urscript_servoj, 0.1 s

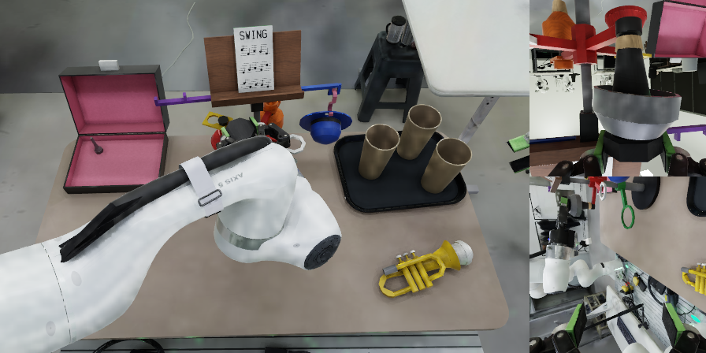R joints 3 -6 -37 -105 44 64 -31, 414 -463 380, -8 86 -50, 8 -49 -87, 87. L joints -19 -1 -38 -114 80 104 69, 514 43 361, 89 39 -26, -40 92 0, 57. Camera -1 -8 982, 54 0 -84, -2 -100 -1
servoj([0.0535, -0.1132, -0.6414, -1.8398, 0.7762, 1.1208, -0.5457]) # right
rq_move(0) # right
servoj([-0.3313, -0.0115, -0.6669, -1.9943, 1.4003, 1.8188, 1.2026]) # left
rq_move(88) # left

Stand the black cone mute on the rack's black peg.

rq_move(191) # left
